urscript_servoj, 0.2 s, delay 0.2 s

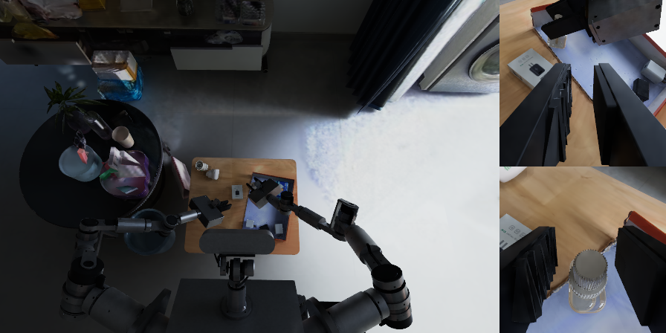R joints -9 75 31 -37 -15 9 61, 519 -48 65, 61 48 -63, 64 -77 3, 40. L joints 9 50 -3 -83 27 19 -102, 378 72 170, 38 -69 -62, -73 -63 25, 14. Camera 63 -20 1529, 35 -1 -94, 2 -100 1
servoj([-0.1529, 1.3020, 0.5483, -0.6526, -0.2545, 0.1610, 1.0642]) # right
rq_move(113) # right
servoj([0.1600, 0.8671, -0.0448, -1.4515, 0.4737, 0.3292, -1.7837]) # left
rq_move(204) # left

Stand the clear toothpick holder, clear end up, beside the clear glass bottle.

servoj([-0.1327, 1.2593, 0.4747, -0.7496, -0.1733, 0.2340, 1.0613]) # right
rq_move(120) # right
servoj([0.0787, 0.9179, 0.0481, -1.4011, 0.3596, 0.3983, -1.7614]) # left
rq_move(205) # left
